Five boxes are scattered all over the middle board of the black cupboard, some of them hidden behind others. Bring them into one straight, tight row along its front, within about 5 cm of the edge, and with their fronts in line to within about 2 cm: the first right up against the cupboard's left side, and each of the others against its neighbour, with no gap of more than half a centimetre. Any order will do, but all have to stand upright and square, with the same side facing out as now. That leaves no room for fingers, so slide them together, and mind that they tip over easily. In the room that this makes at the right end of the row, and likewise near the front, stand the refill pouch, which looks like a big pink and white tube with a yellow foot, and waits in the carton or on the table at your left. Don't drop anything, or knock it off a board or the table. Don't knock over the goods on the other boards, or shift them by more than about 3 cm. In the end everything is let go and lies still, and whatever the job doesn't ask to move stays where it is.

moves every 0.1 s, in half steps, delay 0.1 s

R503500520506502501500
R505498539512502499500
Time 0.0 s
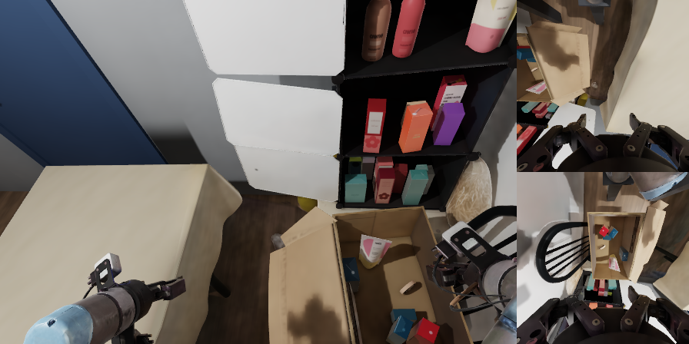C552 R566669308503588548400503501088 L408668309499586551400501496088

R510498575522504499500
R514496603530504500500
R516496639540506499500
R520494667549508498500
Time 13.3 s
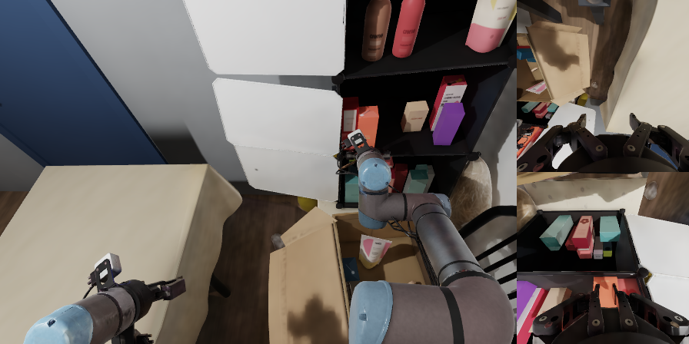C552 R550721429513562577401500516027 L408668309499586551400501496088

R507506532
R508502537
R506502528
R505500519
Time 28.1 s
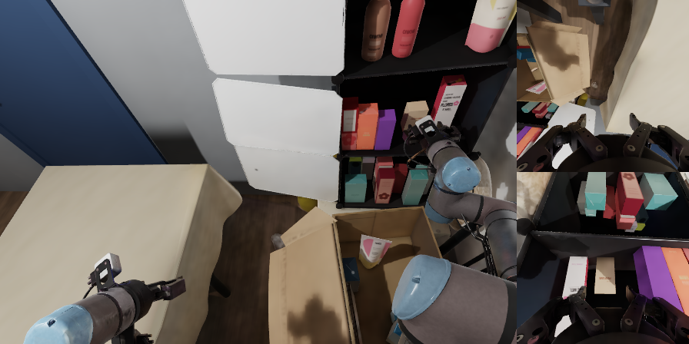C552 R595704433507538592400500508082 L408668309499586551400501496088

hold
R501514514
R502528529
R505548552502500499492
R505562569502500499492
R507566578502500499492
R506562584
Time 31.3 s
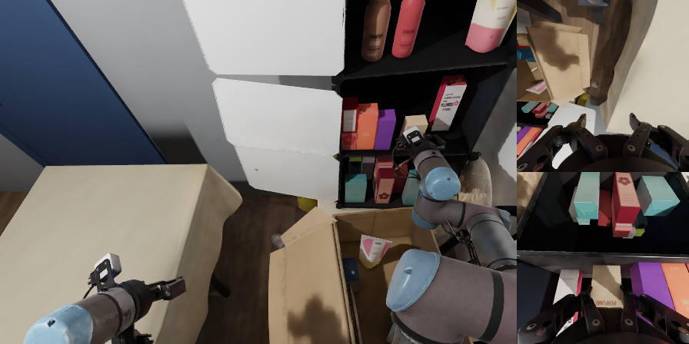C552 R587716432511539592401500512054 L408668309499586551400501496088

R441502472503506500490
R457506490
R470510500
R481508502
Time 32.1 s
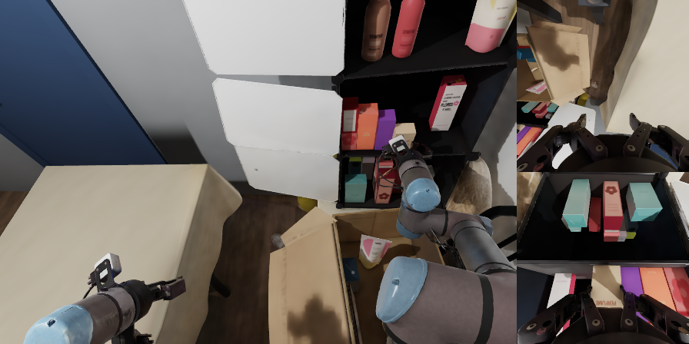C552 R579717429513538592401500514054 L408668309499586551400501496088

hold
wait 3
R502500499500500500514
R502500499500500500513
R500500497500500500513
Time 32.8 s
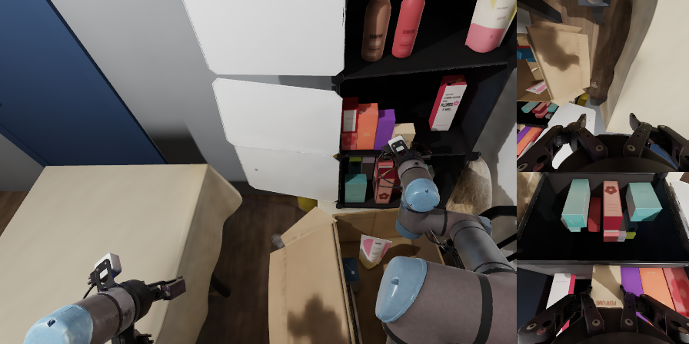C552 R579717429513537592401500514054 L408668309499586551400501496088

R500500497500500500513
R501502494499500498508
R500500493
R499498486
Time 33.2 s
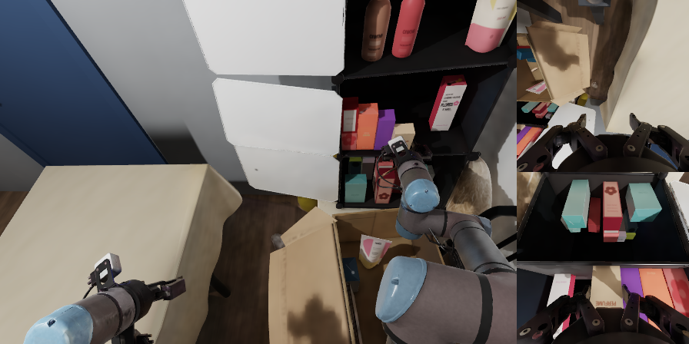C552 R579718429513538592401500514067 L408668309499586551400501496088

R497496477
R497496470
R498496464
R498506468500500500460
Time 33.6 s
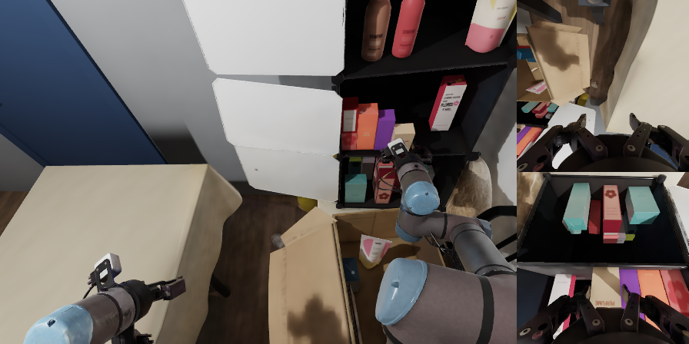C552 R578718426513538592401501514067 L408668309499586551400501496088

R500516474500500500460
R502522483500500500460
R503526490
R504526495500500500473
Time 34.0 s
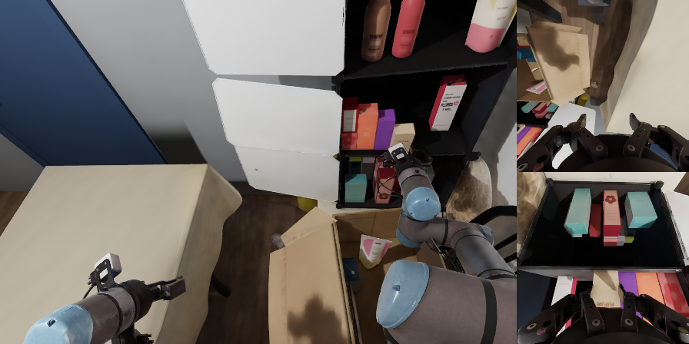C552 R578719423513538592401501514038 L408668309499586551400501496088

R503526498500500500488
R505520509
R506514518
R506510528
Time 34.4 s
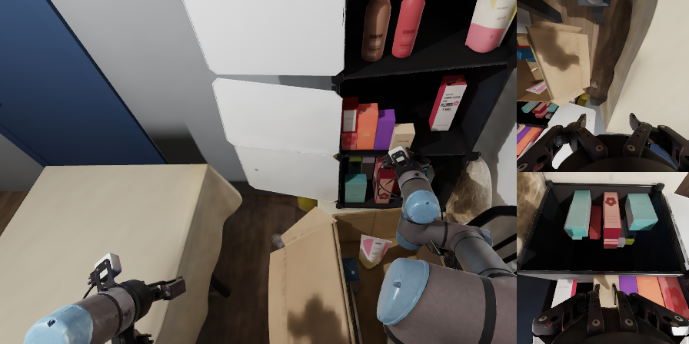C552 R578722423513538592401501514027 L408668309499586551400501496088

R508506537
R508506537
R505504536
R502504526
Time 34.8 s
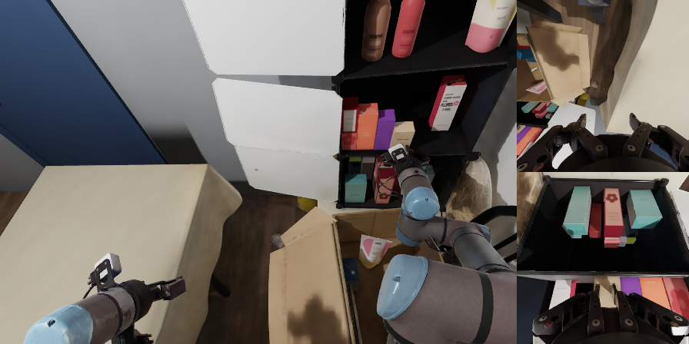C552 R579723427513537592401501514027 L408668309499586551400501496088

R502502519
R500502510
R499502506
hold
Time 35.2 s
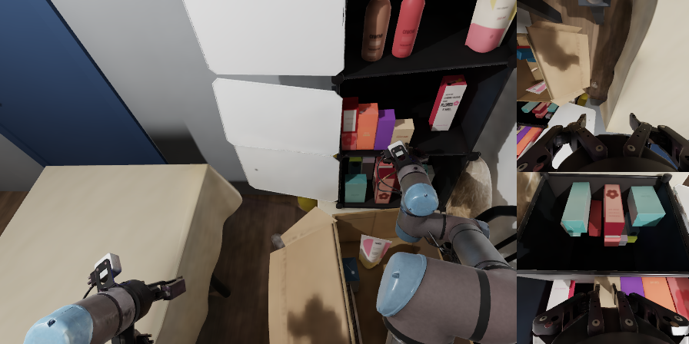C552 R580723429513537592401501514027 L408668309499586551400501496088

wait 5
R503494488
R503488475
R516480472498502501500
R531468471497502502500
R559456475494504502518
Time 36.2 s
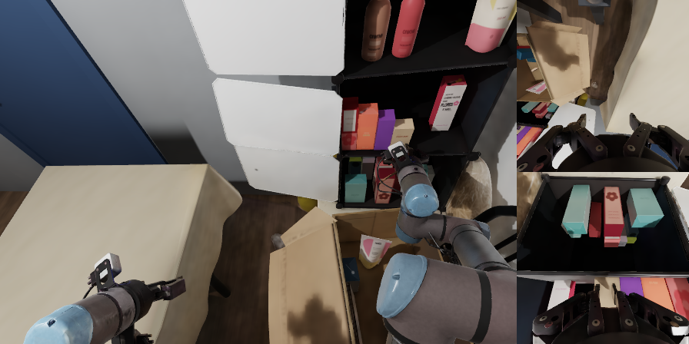C552 R580722427514538591401500514027 L408668309499586551400501496088

R581446478491506502518
R611430477487508503538
R634418477484510502538
R644412480484510502531
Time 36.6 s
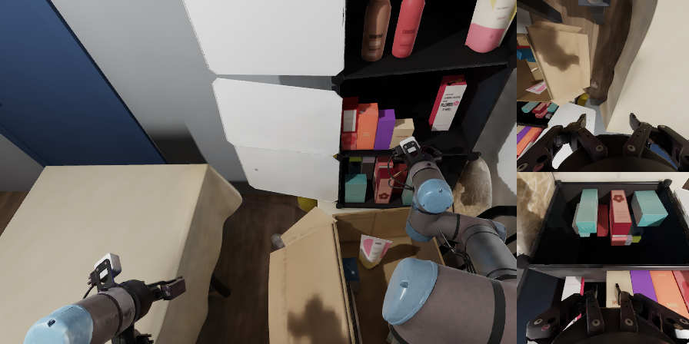C552 R590716425515543589401500517044 L408668309499586551400501496088

R645412482484510502525
R628424495487508503513
R609434507490506503505
R581452523493504500500
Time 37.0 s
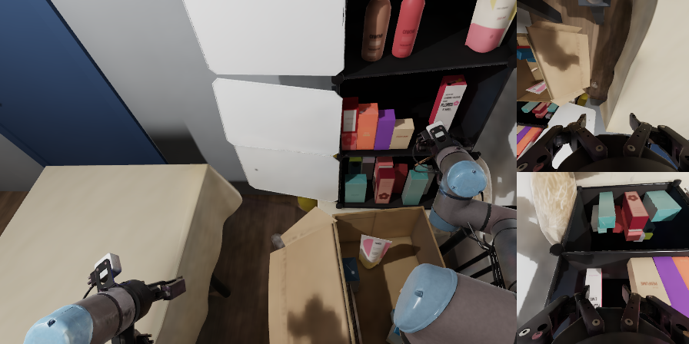C552 R605708424518548586402500520069 L408668309499586551400501496088

R558466536
R539480538
R526492538
R518496527
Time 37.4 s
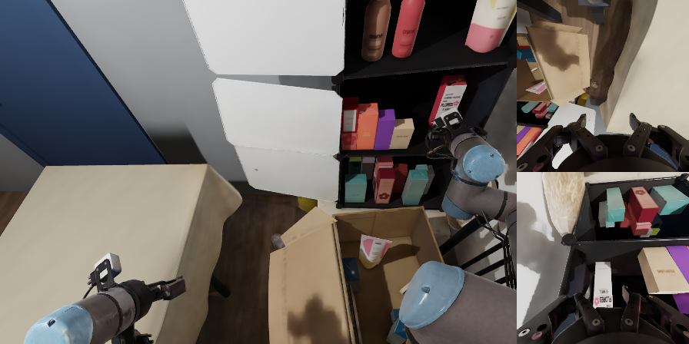C552 R613703428519550584402500522069 L408668309499586551400501496088

R511498517
R505498509
R504498505
hold
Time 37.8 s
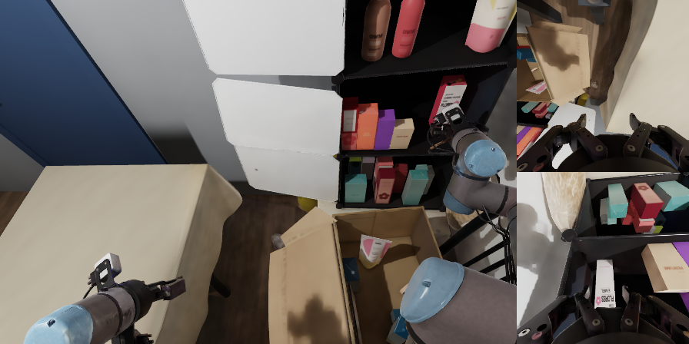C552 R615702430519550584402501522069 L408668309499586551400501496088

hold
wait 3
R503510513
R506520528
R511536554
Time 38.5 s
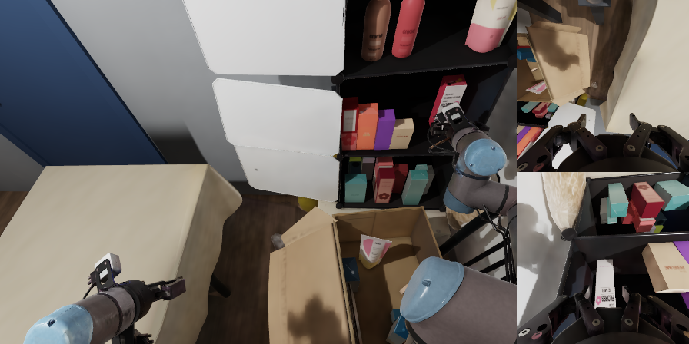C552 R615703431519550584402501522069 L408668309499586551400501496088

R516546573
R517546581
R518542582
R515532575
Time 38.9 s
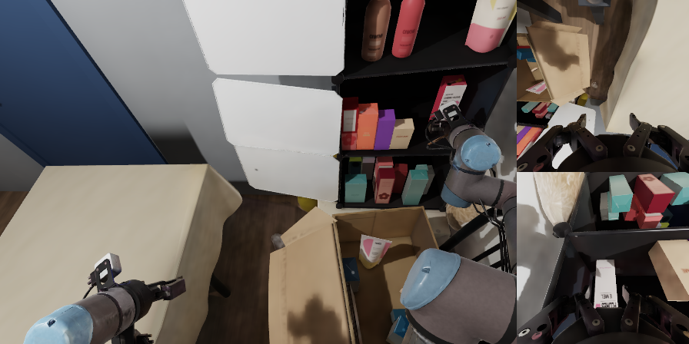C552 R617707438519550584402501522069 L408668309499586551400501496088

R514524567
R511516554
R510512545
R506506531500502500468
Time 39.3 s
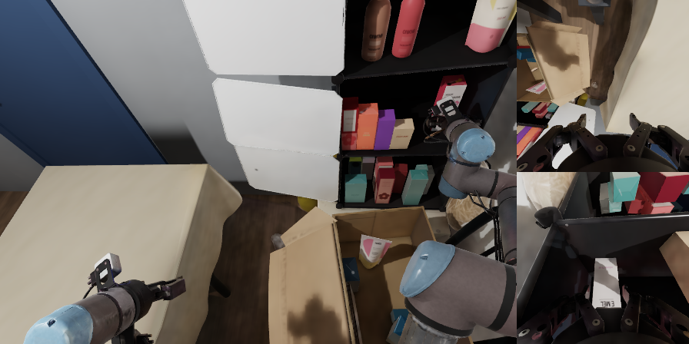C552 R619711447519550584402501522069 L408668309499586551400501496088

R505504519500502500468
R501502512500502500468
R501500504
R498500501498500501481
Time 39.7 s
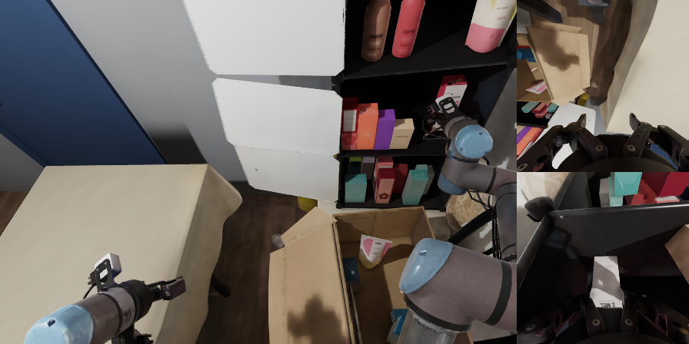C552 R619711449520550584403501522051 L408668309499586551400501496088

R500500500498500501486
R499500498498500501486
R499500498501500502486
hold
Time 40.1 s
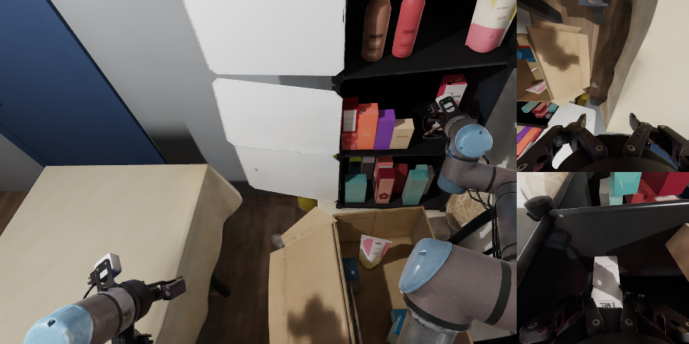C552 R619711449520551584403501523051 L408668309499586551400501496088

hold
R497492492
R496482485
R493482468
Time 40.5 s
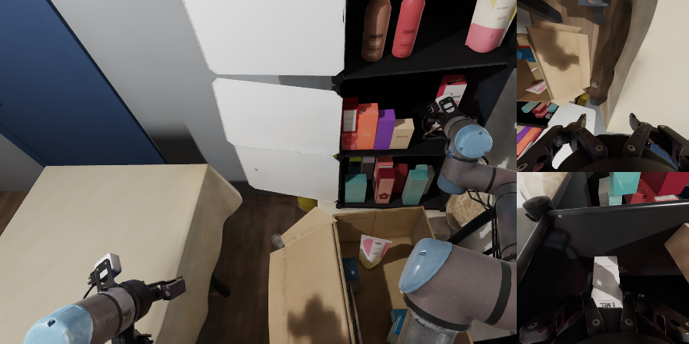C552 R619711449519550584403500523051 L408668309499586551400501496088

R491482452
R477484434
R462486421500498497490
R436490413
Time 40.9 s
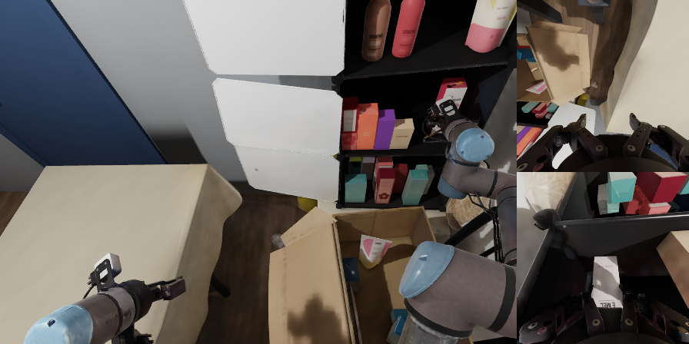C552 R616710443519551584403500522051 L408668309499586551400501496088

R415492409500496497490
R402492412502494499490
R391492417502494499490
R404492430
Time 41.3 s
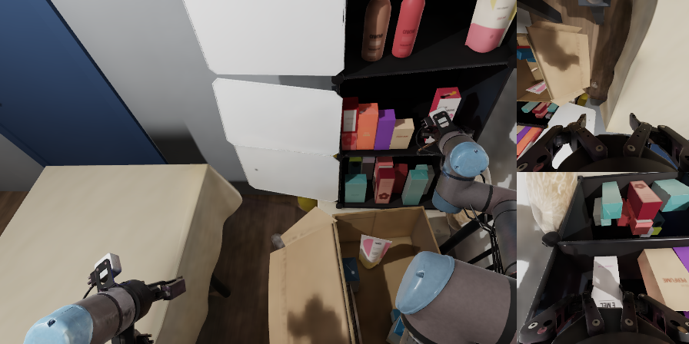C552 R606710432518551584402500521051 L408668309499586551400501496088

R413494443
R432496467
R443498486
R460502498
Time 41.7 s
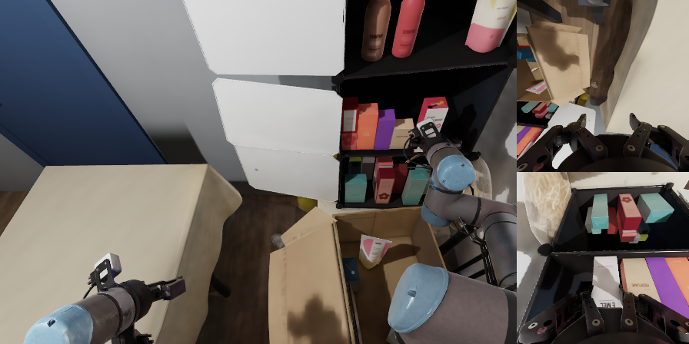C552 R596710426517551585402500519051 L408668309499586551400501496088

R471506502
R482504503
R490504503
R494504502
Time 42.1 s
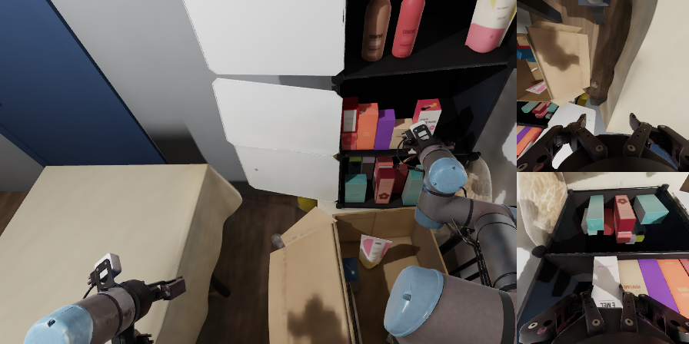C552 R593710426517550585402500519051 L408668309499586551400501496088

hold
hold
hold
hold
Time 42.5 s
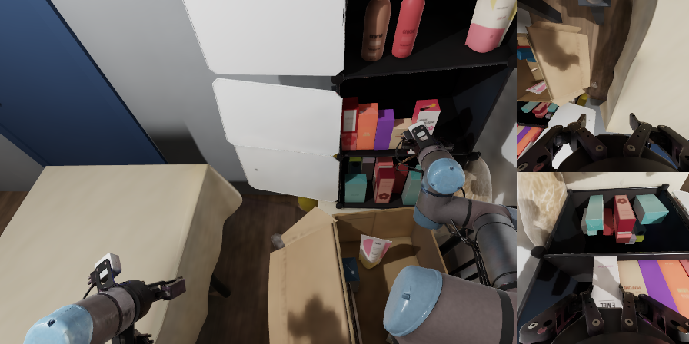C552 R592711427517550585402500519051 L408668309499586551400501496088

hold
R500500500500498500514
R502500499500498500512
R500500497500498500512
R500500497498498501512
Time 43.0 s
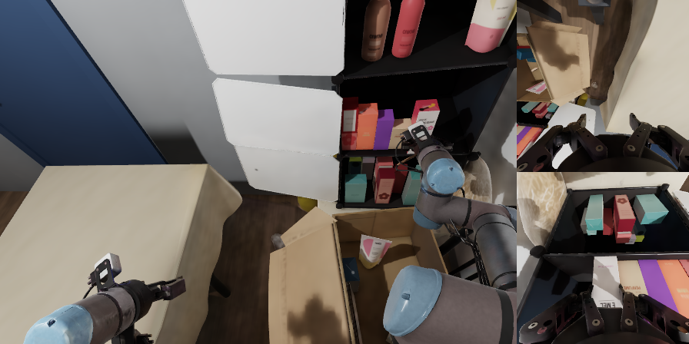C552 R592711427516550585402500519056 L408668309499586551400501496088

R504500495498500501507
R504498492
R501496484
R497494477
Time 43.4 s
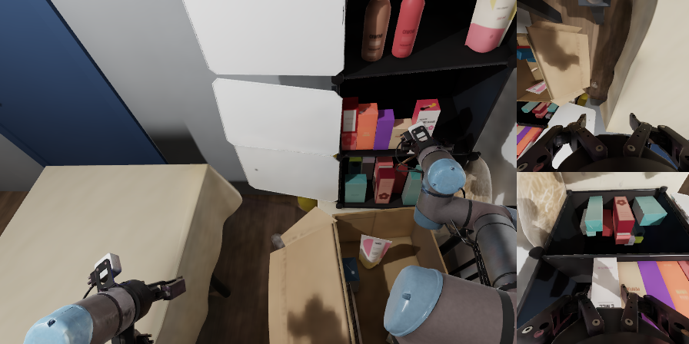C552 R592711426516551585402500518063 L408668309499586551400501496088

R497496470
R496494465
R497516470502500499464
R498538474502498499464
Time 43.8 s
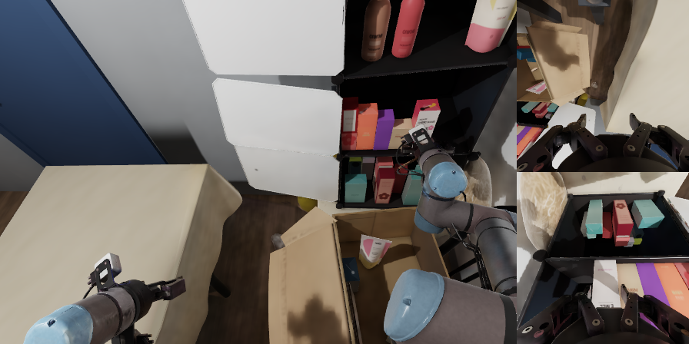C552 R591712422516551585402500518063 L408668309499586551400501496088

R499552483502496499464
R501560489
R504560495500494500477
R505552496500494500492
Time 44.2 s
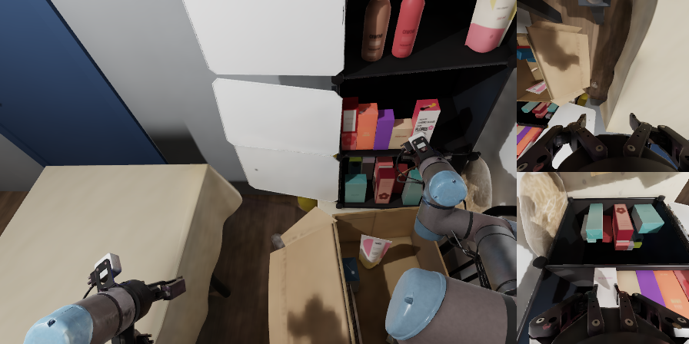C552 R591718420514551585401500517027 L408668309499586551400501496088

R506536508
R506524521
R506514531
R508506540
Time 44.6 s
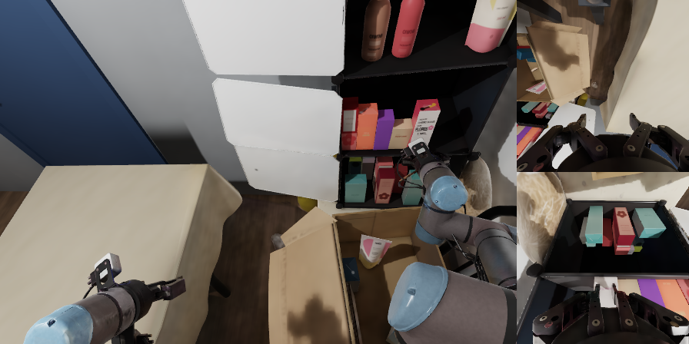C552 R592722421512551585401500514026 L408668309499586551400501496088

R508504540
R505504539
R504502528
R502500519
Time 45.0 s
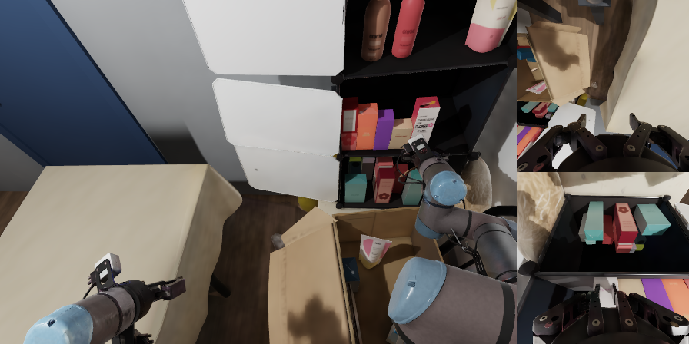C552 R593723426512551585401500514026 L408668309499586551400501496088

R501500512
R500500507
R500500503
hold
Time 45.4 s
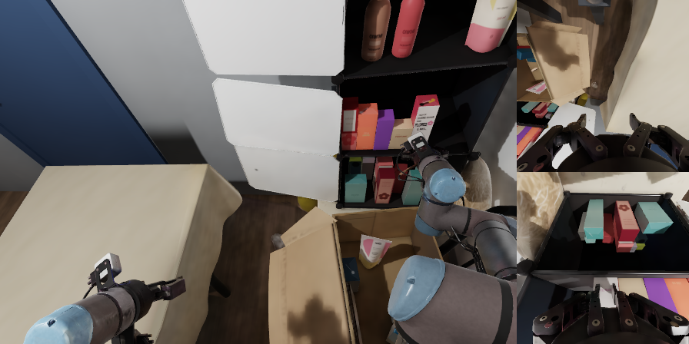C552 R593723427512551585401500514026 L408668309499586551400501496088

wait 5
R495492484
R490488465500504500500
R481482449500512500506
R472476438500522503506
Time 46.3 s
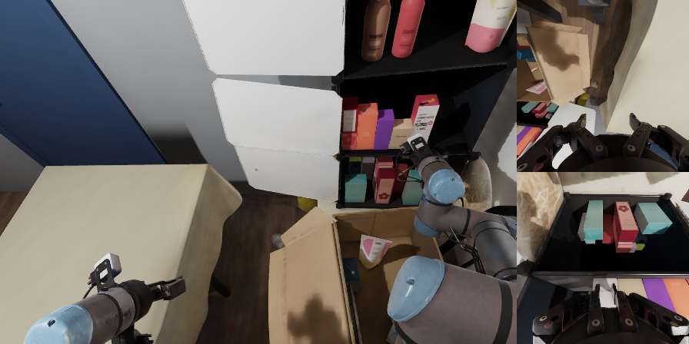C552 R592722425513551585401500515026 L408668309499586551400501496088

R456472423498536504521
R443470410496546505521
R427466392496560505520
R416464378496570508518
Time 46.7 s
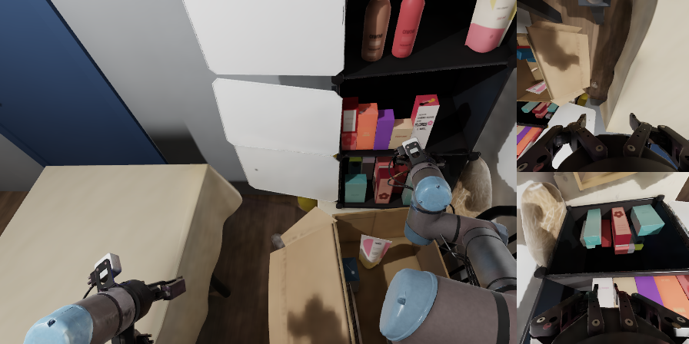C552 R587719416525552582405499531044 L408668309499586551400501496088

R406470375496578508507
R402476376495582509500
R400486383495584509500
R399494391495584509500
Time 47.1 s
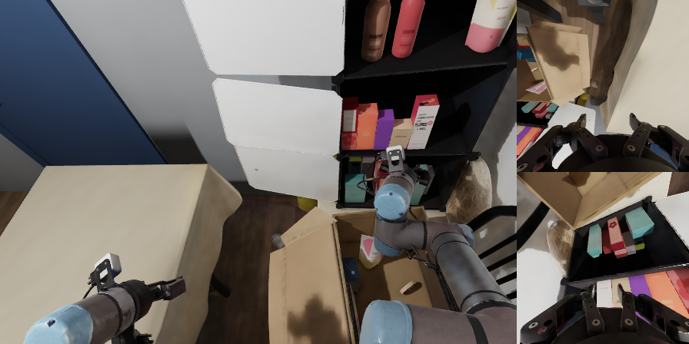C552 R577717403545555570417496556050 L408668309499586551400501496088

R396502401496586508500
R395508409495586506500
R394512418495586506500
R392516422495584506500
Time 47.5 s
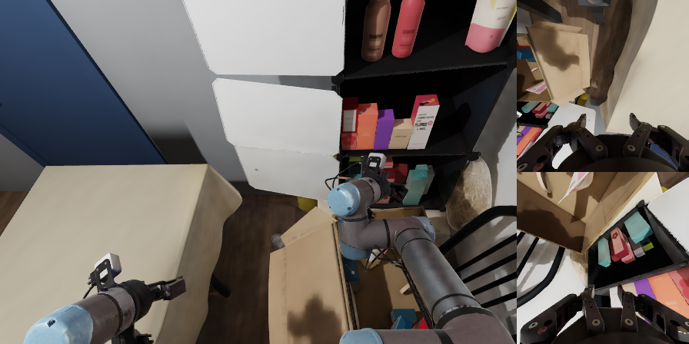C552 R564718391564560548443495582051 L408668309499586551400501496088

R391522425495584506500
R393524426494584505500
R393526426494584505500
R394528425494584505500
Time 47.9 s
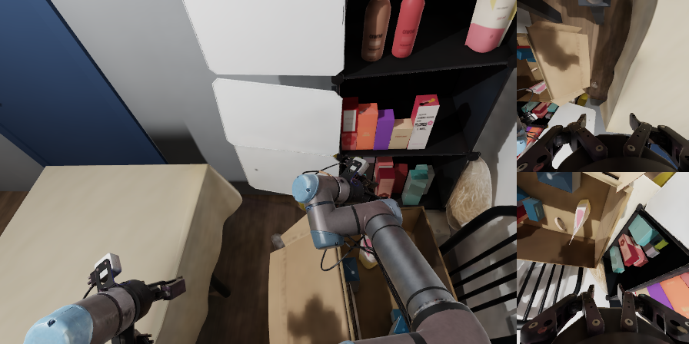C552 R550721382575564518480496598051 L408668309499586551400501496088

R405540426494580505500
R416554431494574505500
R435574439495564504500
R450592445495556504500
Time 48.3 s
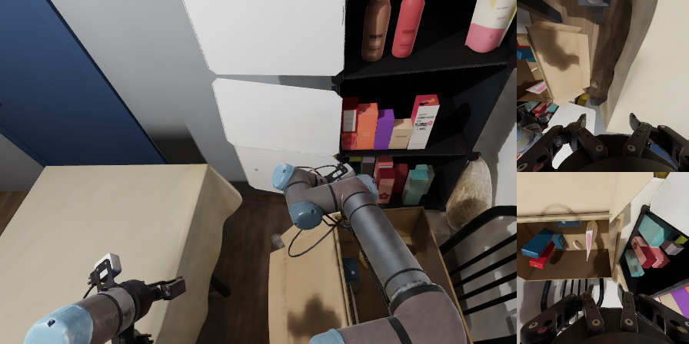C552 R539727374575566492512498599051 L408668309499586551400501496088

R467596457495544504500
R480596465497534502500
R488580474497524502500
R495564481498518501500
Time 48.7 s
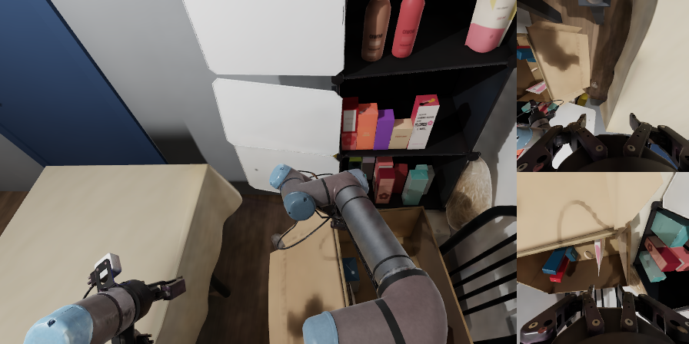C552 R534738369571567478529500596051 L408668309499586551400501496088

R499542488498512501500
R501526492498508501500
R502514496
R503506498
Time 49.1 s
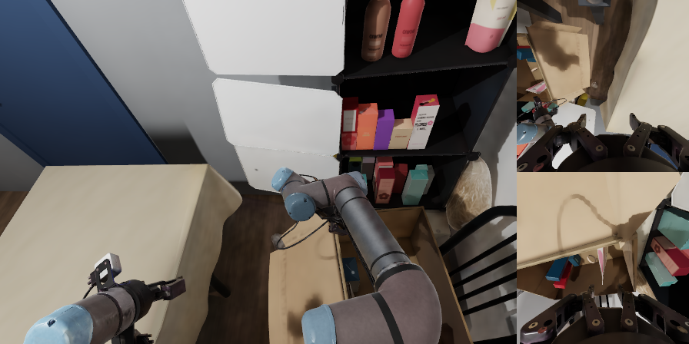C552 R534743367570567475534500594051 L408668309499586551400501496088

R503504498
hold
hold
hold
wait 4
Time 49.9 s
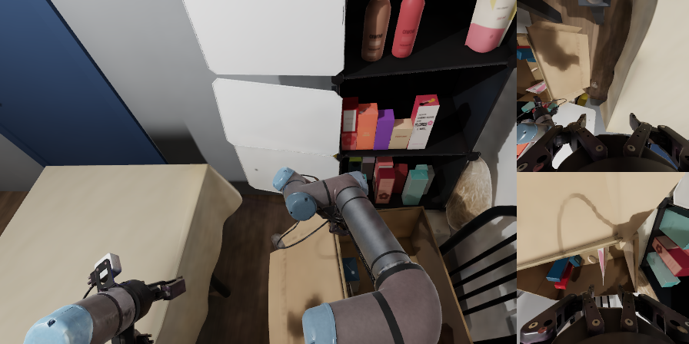C552 R534744367570567474534501594051 L408668309499586551400501496088

R509518495
R518538491500502497500
R530560487500504497500
R541578481500506497500
R545586480
R550590479
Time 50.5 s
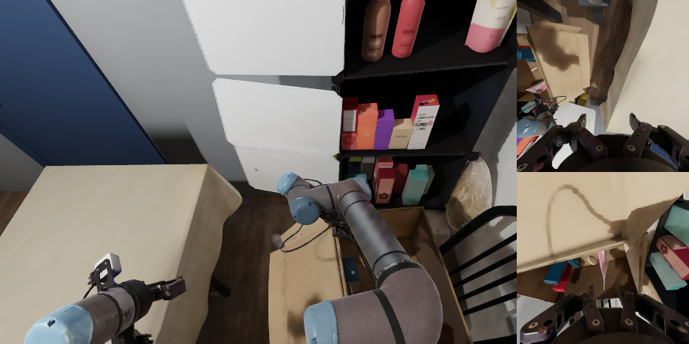C552 R538751365570566472536501593051 L408668309499586551400501496088

R548586481
R547582482
R539568485
R533556487
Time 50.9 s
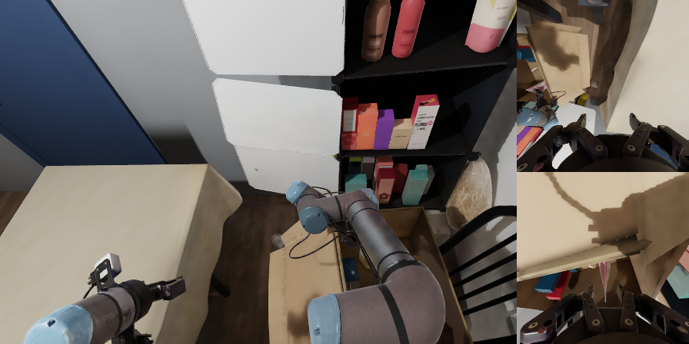C552 R544762363570566472537501593051 L408668309499586551400501496088

R522536493500500500460
R513522497500500500460
R507510500500500500460
R503504500
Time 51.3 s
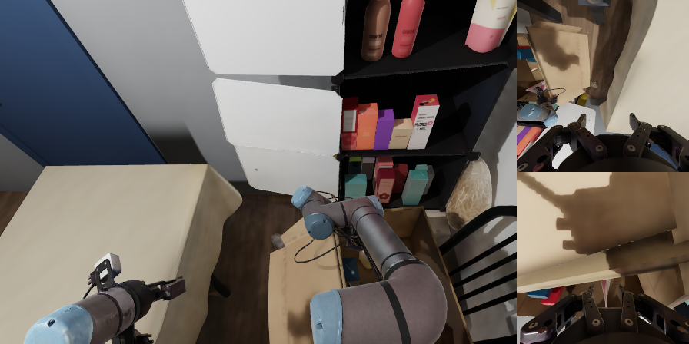C552 R546766362570566472537501593044 L408668309499586551400501496088

R501500502502500499463
R498500501502500499479
R498498501502498499486
R498498501500498500487
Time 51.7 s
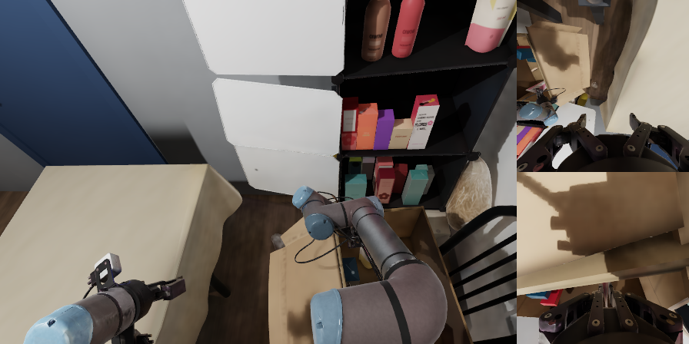C552 R547766362570566472537501593014 L408668309499586551400501496088

R498498501500498500487
hold
hold
hold
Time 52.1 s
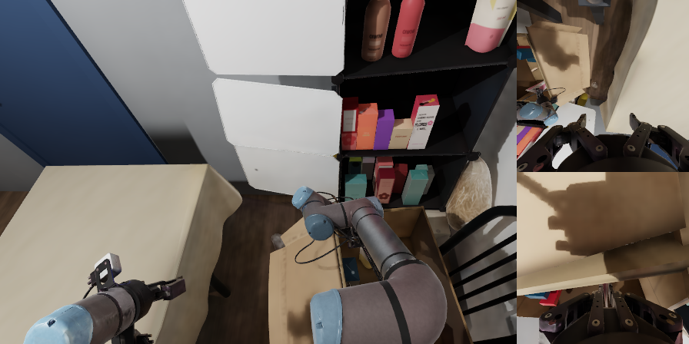C552 R547766362570566472537500593013 L408668309499586551400501496088

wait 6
R500480500
R500458500
R501420502
R501388502
R501350502
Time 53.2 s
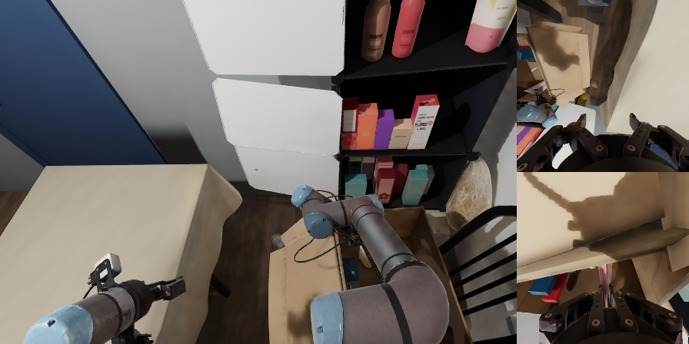C552 R546760362570566472536501593013 L408668309499586551400501496088

R500320500
R500298500
R500284500
R500278500
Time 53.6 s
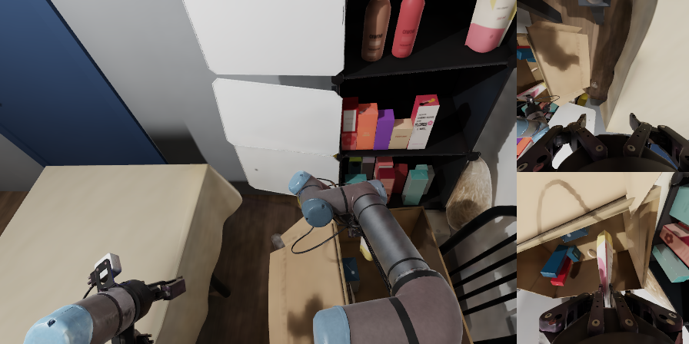C552 R546738362570566472536501593013 L408668309499586551400501496088

R500274500
R502276499
R502280499
R510302503500494500490
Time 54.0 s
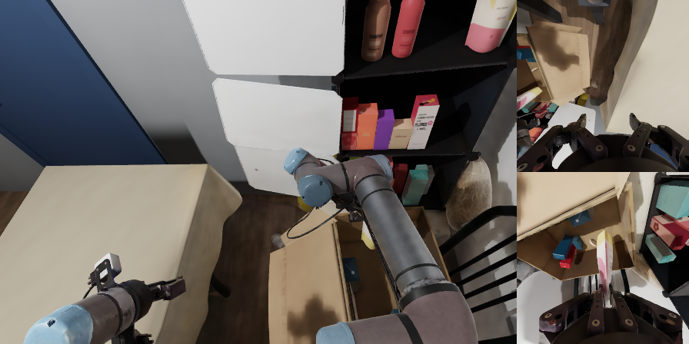C552 R546711362570566472536501593013 L408668309499586551400501496088

R516324508500488500490
R529360515500478500490
R540390522500470500490
R556422533500458500490
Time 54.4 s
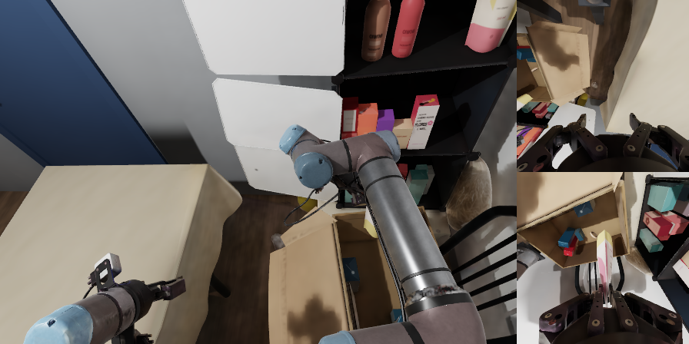C552 R548691363571566476531501595013 L408668309499586551400501496088

R567446542502448499490
R583464549502436499490
R594474556500426497490
R602478560500420497490
